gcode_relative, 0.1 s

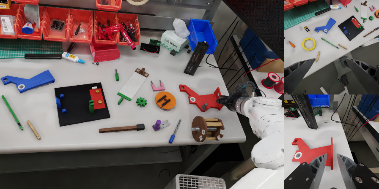R 609 -530 58, 71 3 -71, 5 -100 0, 27. L 382 382 251, 25 -22 -94, -35 -93 12, 82. Camera -15 -8 858, 60 -15 -79, 0 -98 18

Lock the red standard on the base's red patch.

T1 G91 G1 X2.8 Y-0.3 Z-1.6 A0.0 B0.0 C0.0 S25.7
